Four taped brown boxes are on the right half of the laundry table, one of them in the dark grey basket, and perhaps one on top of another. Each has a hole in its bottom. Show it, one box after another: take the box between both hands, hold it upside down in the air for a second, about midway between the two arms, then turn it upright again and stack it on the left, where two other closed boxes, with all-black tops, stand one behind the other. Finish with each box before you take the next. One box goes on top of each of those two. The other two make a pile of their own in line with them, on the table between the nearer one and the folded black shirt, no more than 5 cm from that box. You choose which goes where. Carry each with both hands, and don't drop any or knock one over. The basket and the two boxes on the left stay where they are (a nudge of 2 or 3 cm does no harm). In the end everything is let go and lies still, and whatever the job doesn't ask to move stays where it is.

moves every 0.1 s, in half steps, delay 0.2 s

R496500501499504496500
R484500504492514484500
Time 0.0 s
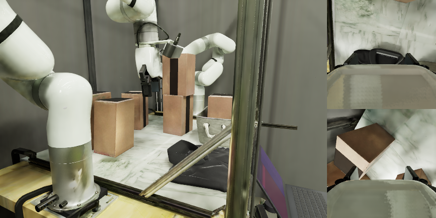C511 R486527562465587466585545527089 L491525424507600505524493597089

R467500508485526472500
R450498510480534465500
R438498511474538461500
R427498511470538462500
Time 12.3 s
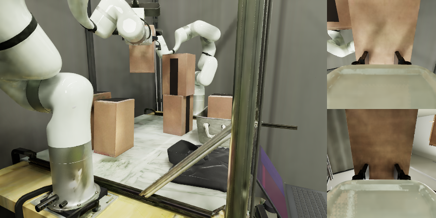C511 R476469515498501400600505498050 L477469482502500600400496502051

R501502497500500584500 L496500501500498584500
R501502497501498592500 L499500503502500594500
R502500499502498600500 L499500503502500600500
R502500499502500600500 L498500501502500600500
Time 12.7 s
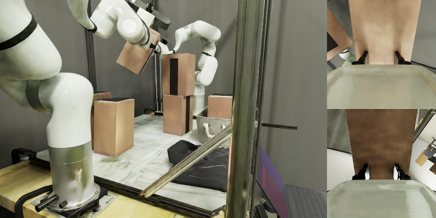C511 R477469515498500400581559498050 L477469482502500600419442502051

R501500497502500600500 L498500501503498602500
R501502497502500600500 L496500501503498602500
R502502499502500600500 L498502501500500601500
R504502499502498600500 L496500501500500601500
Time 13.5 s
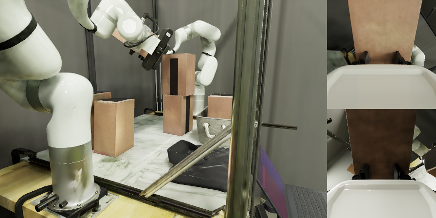C511 R477469515499500400436576501051 L477469482501500600564423500051

R501504497501500587500 L500500500501500587500
R499504498502500566500 L500500500500500566500
R499502498501500549500 L499500503500500549500
R499500498501500525500 L499502503499500526500
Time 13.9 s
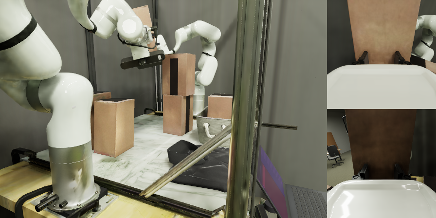C511 R477469515499500400401516501052 L477469482501499600599483499052

hold
hold
hold
hold
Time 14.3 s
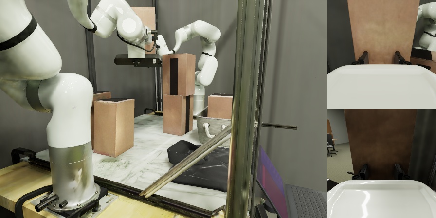C511 R477469515499500400400500501052 L477469482501500600600500499052

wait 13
R501500497500500477500 L501504502500500477500
R501500497499500453500 L501504502500500455500
R501500497498500434500 L501504502498500434500
R501500497498498417500 L501504502498500417500
R502500499498498406500 L501504502497500407500
R500500500500500399500 L499504503496500401500
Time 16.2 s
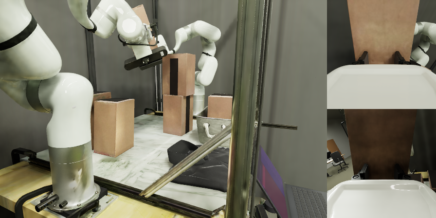C511 R477469515499500400409542501052 L477469482501499600590457499052

R499502498500500399500 L498502501498498400500
R499500498498500400500 L498500501500498399500
R502500499497500398500 L498502501500500399500
R502502499499500397500 L498502501498500400500
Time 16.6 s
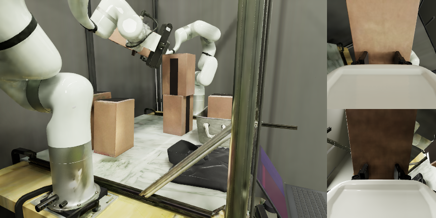C511 R477469515499500400467594500052 L477469482501500600533405500052

R502502499500500399500 L496502501498500400500
R501500497498500400500 L496500501498500400500
R503500497498500400500 L498502501498500400500
R504500499498498400500 L498502501497498398500
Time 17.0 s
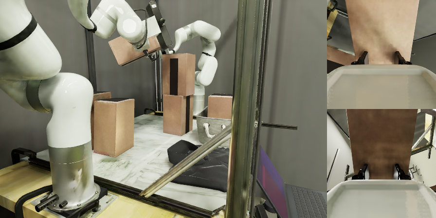C511 R476469515498500400547588499051 L477468482502500600453412501052

R502500499498498406500 L498504501498498406500
R500500500499500413500 L498502501499500413500
R502500499500500432500 L498504501498500432500
R501500497500500451500 L497502503499500451500
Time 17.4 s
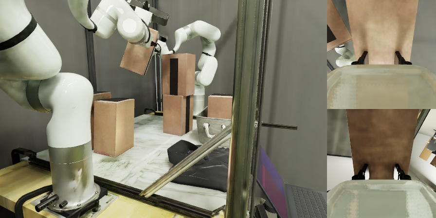C511 R477470515498500400595530499051 L477468482501500600404470501052

R499500496503498475500 L497502499497498475500
R494498496507496495500 L495502498492494497500
R485498493513492501500 L489502494487492501500
R477498490518490502500 L485502489483492500500
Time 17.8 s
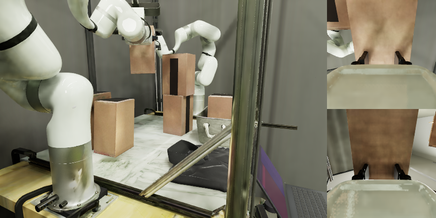C511 R476470515499502400600500499051 L476469482501502600400500501052

R474494488515492501500 L483500489482492498500
R475494490516494502500 L481502490484494498500
R474498488516496502500 L479504489485494499500
R476496488514496503500 L476506488485494499500
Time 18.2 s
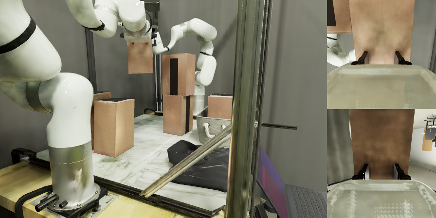C511 R472470513505515401600500505051 L474469480495515599400500495052

R476498488513496501500 L478506487484496498500
R473498487513498501500 L473506487484498498500
R473500487513498501500 L473506487487498499500
R476498488513498501500 L474508488489498500500
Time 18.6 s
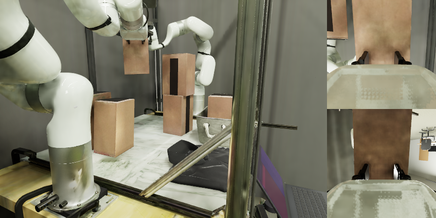C511 R467471511507527404600500507051 L469469477493527596400501493052

R476500488511500502500 L474508488487500501500
R476498488510500503500 L474508488487500499500
R478502487511500502500 L474506488490500497500
R478502487511500500500 L472506489491500499500
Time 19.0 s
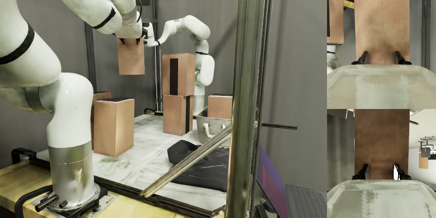C511 R461471509507536407600500508051 L464470475493536593400500493052

R480500486509500501500 L474508488489500500500
R480500486507502502500 L474508488489502500500
R480500488509502501500 L472506489491502499500
R480504488509502501500 L472508489490502497500
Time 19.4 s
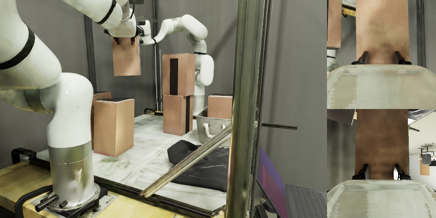C511 R456472507506543410600499506051 L459471472495543590400500494052

R480502486507502502500 L474508488491502499500
R482502487507502502500 L475508490492502501500
R482502487507504502500 L475508490491502499500
R482502487508504499500 L473506491493502498500
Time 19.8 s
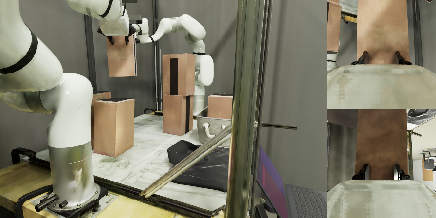C511 R452473506504549413600500504051 L454472470497549587400501496052

R482502487506502500500 L473504491494504500500
R482504487507502502500 L473506491494504500500
R484504487506504500500 L473506491493504498500
R484502487506504500500 L472506489493504498500
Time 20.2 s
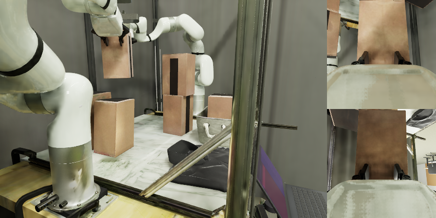C511 R448474504501555416600500501051 L448473468500554584400501499052

R484504487506504500500 L473506491494502500500
R484504487504504500500 L473506491494502500500
R484504487506504500500 L473506491494504500500
R484504487506504500500 L474504493494504500500
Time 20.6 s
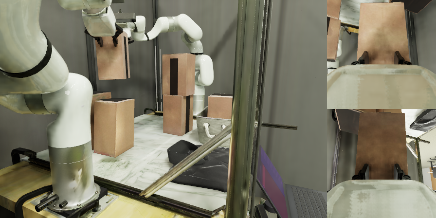C511 R444475502498559419600499497051 L443475465503558581400501503052

R484504487504504500500 L474506493494504500500
R484506487504506500500 L474508493494506500500
R486504486504506500500 L474508493494506500500
R486504486506504500500 L472506494494504500500
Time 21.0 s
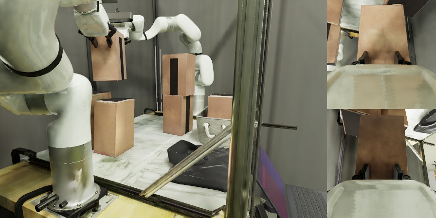C511 R440477500495562422600499493051 L438476463506562578400501507052

R484504487506504500500 L472506494496504500500
R486504486504506499500 L474506493496504500500
R488506485504506499500 L474508493494506500500
R486506486504506500500 L474508493494506500500
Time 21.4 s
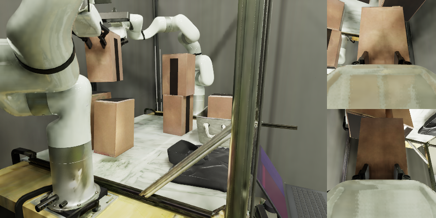C511 R436478499492566425599499488051 L432477462509565575401501512052

R486506486504506500500 L474508493496504500500
R488506485504506499500 L474508493496506500500
R486506486504506499500 L472508494494508500500
R486506486504506500500 L473508495496506500500
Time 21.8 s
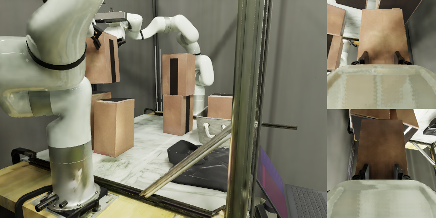C511 R433480497488569428598499483051 L427479460513568572401501517052

R488506485503506501500 L474508495496506500500
R490506485502506499500 L476508492496506500500
R491508486504506499500 L474508495496506500500
R491506486504506500500 L477508496496506500500
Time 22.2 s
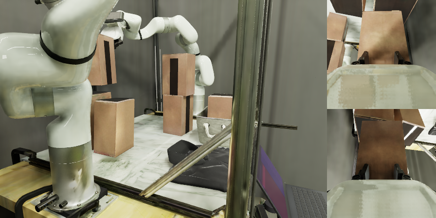C511 R430481495485571431597499477051 L422480458517571569403501523052

R493506488502506499500 L480508497497506499500
R493506488502506499500 L481508496497506499500
R496506489 L484508498497506499500
R496506489500504500500 L485506499498506501500
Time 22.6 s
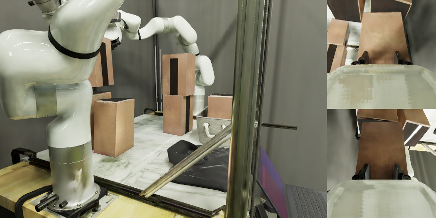C511 R427483494481573434596499472051 L417482457520572566404501528052

R496504491502506499500 L487506499
R500506489 L489506498497504499500
R500506489500502500500 L490506497
R499506492500504500500 L491506499500504500500
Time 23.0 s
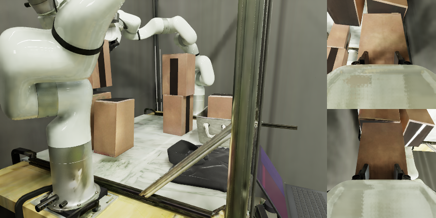C511 R426484493479574436595499468051 L414484456522574564405501532052

R501506491502504499500 L494506500
R501506491 L494506500499504498500
R503506490500502500500 L494506500
R503504492500504500500 L494504500498504501500
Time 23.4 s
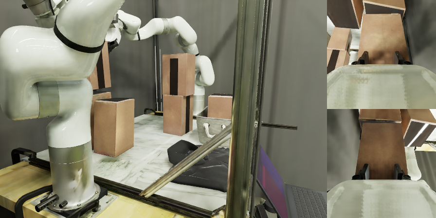C511 R425485492477574437594499465051 L412485456524574563406501534052

R504502494
R504502494 L498502501
R503504492500502500500 L496504501499502498500
R503504492 L496506501
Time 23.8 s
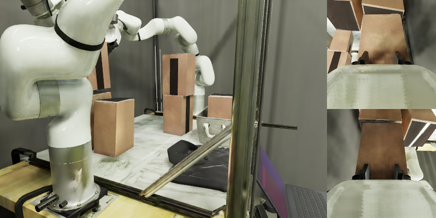C511 R425486491476574438593499463051 L411485456525575562407501537052

R504504494500502500500 L499506503502502499500
R506504493 L501504502502504499500
R506506493 L500506500
R504506494 L500506500
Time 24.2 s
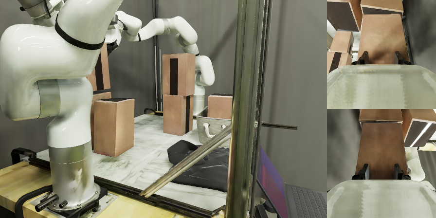C511 R425487491475575438592499461051 L411487456526574561408501538052

R504506494 L500506500
R505506496 L501506502
R505502496 L503504501
R505502496 L502504499
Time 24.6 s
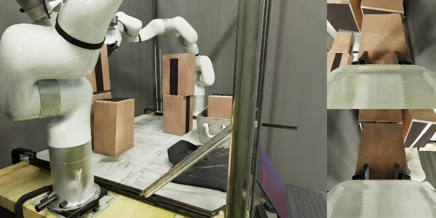C511 R425488491474575438592499461051 L410488456527574561408501539052

R505504496 L500504500
R503506497 L500506500
R503504497 L500504500
R503500497
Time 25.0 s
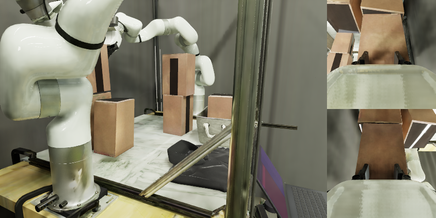C511 R425489491475575438592499461051 L411488456527574561408501539052

R503498497
R503500497
R503500497
R503500497
R503500497
R503498497
R503498497
R505498502 L498502494
R507498506 L496502489
R507486512 L494488485
R507474519 L493474481
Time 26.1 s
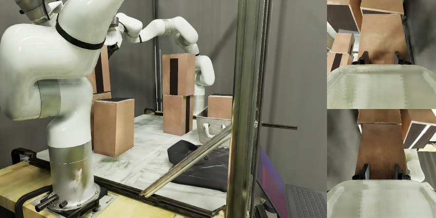C511 R426489491475574438592499462050 L410489455527574561408501539051

R528458522500504500500 L494458490
R547450523 L497450499500502500500
R570444527501502502500 L501444502
R581442533 L501440502501502502500
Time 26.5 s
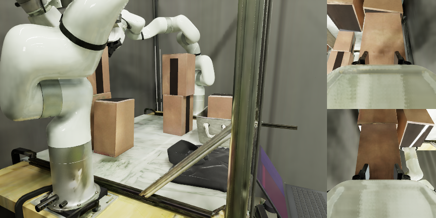C511 R430483495474575438592499460050 L410482452528574561408502540051

R588440535500502500500 L508438505
R586440535500504500500 L516438509501502502500
R586440535 L542440520
R586440535501504502500 L563438531500504500500
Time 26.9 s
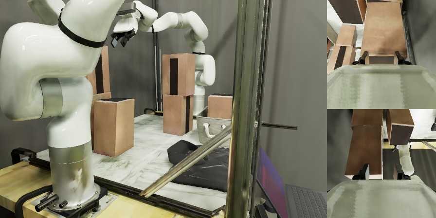C511 R447470501473575439591499458050 L411470453528574561409501541051

R586440535 L576438535501506502500
R588440535498502501500 L579438538
R586438534 L585440538502506499500
R586440534501502502500 L585440538502506499500
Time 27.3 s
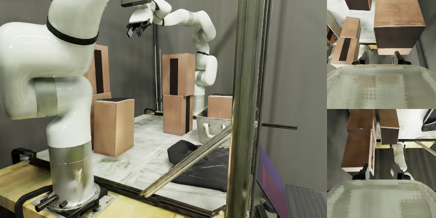C511 R465457509471575440590499455050 L424457460529575560409501542051

R579444532 L577446535
R571446529499502503500 L572450532501506502500
R538468515 L539472519
R510488505 L511492506
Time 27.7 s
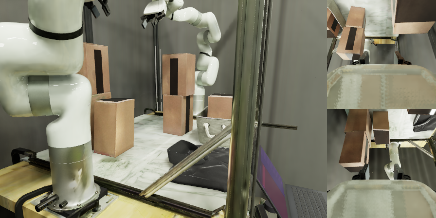C511 R483446515469575441589500454050 L441445467530574560410501544051

R498504501
hold
hold
R510506503
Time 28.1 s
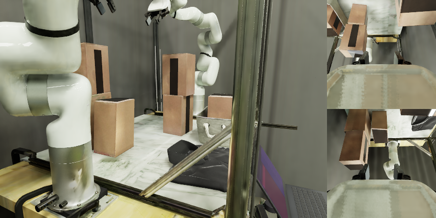C511 R486443517469574441589500453050 L444442469531574560411500545051

R539516507501502497500
R573526513503502497500
R601540523
R615556533504500499500
R617572543504502499500
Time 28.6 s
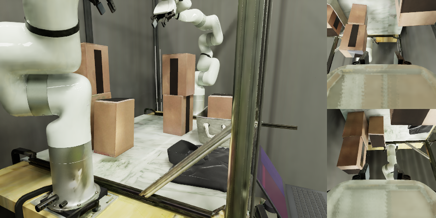C511 R496447519469575442588500452050 L444442469531574560411500545051

R610582546
R595586547501500502500
R577586544499500503500
R561578537
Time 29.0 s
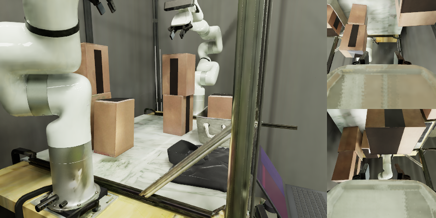C511 R519461528467576444586500449050 L444442469531574560411501545051

R542562527496498501500
R525538514
R510518505
R503504501
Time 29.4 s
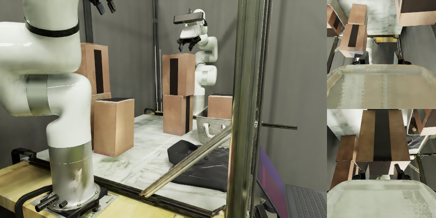C511 R530475534466574442586500450050 L444442469531574560411501545051

hold
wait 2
L503506507
L516518530497498499500
L537538559495496498500
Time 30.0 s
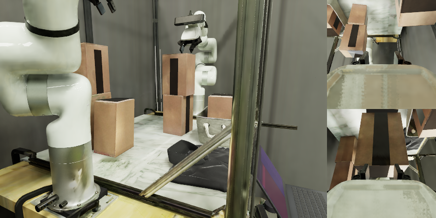C511 R531476534466574442587500450050 L445443469531574560411500545051

L564556583493498498500
L595572592494500500500
L627580593
L657586579496506501500
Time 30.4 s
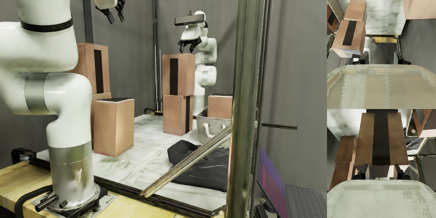C511 R531476534466574442587500450050 L454450483529575559409502542051

L677586559499510503500
L683578535503512501500
L668568513503514501500
L633554501503512501500
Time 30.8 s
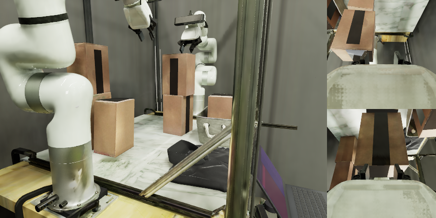C511 R531476534466574442587500450050 L487466499530575559410501544051

L582532496502508499500
L531514497
L506500498
L500498500
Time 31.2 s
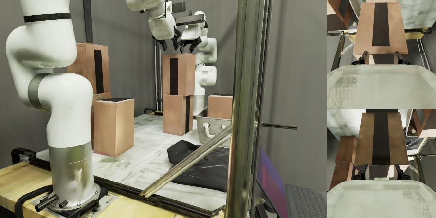C511 R531476534466574442587500450050 L510476500534574558414500550051

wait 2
R497506499 L500504500
R497512499 L503512501
R499522498 L503522503
R499528496 L501526504
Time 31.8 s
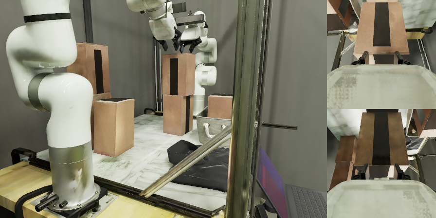C511 R531477534466574442587500450050 L511476500534574558414500550051

R499530496 L501530502
R497530497 L501530502
R497530499 L503530501
R499530498 L503532501
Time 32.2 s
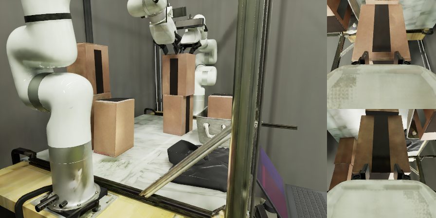C511 R531482534466574442587500450050 L511481500534574558414500550051

R499528498 L501530502
R499526498 L500528500
R500524500 L500524500
R500522500 L502522499
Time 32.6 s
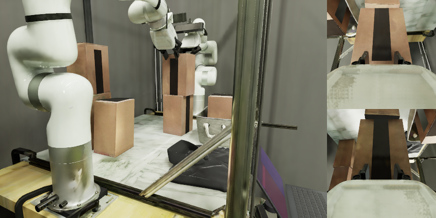C511 R530487533466574442587500450050 L511487501534574558414500550051

R499520498 L503520501
R497518499 L501518502
R498516501 L500518500
R500514500 L500516500
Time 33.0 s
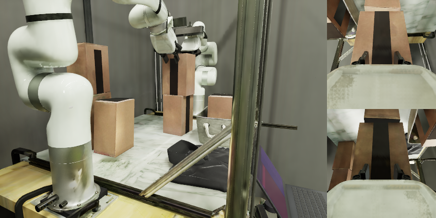C511 R530492533466574442587500450050 L511491501534574558414500550051

R499514498 L500514500
R499514498 L500512500
R500512500 L502512499
R500510500 L503512501
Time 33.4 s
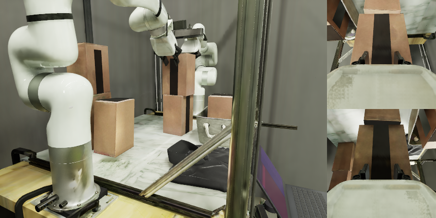C511 R530494533466574442587500450050 L511494501534574558414500550051

R499508498 L501510502
R499508498 L501508502
R498506501 L500506500
R497506499 L501506502
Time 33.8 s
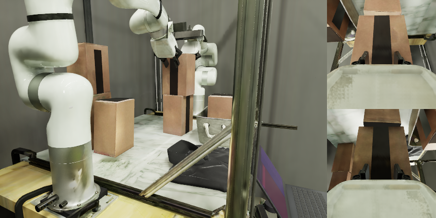C511 R530496533467574442587500450050 L512496502534574558414500550051

R499504496 L503506501
R499506498 L503504501
R499504496 L501502504
R498502494 L502500506
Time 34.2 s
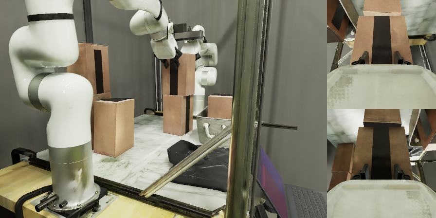C511 R530497532466574442587500450050 L512497502534574558414500550051

R496500495 L502500506
R496498495 L504498505
R496496495 L505496507
R496494495 L505494507
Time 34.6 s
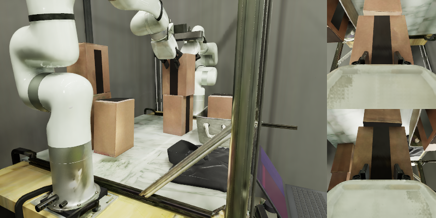C511 R529498531466574442587500450050 L512497503534574558414500550051

R497494493 L505494507
R498496494 L501494504
L501496502
L501496502
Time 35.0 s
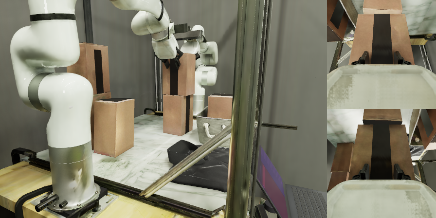C511 R529497530467575442587500450050 L513497504534574558414500550051

L501496502
L501496502
L501496502
L501496502
L501496502
R499494498 L500492500
R499488496499502503500 L498488501504502499500
R498484490495508504500 L495482498506506498500
R501484485493510503500 L492482495507510495500
R497476475490512506500 L486472486512514491500
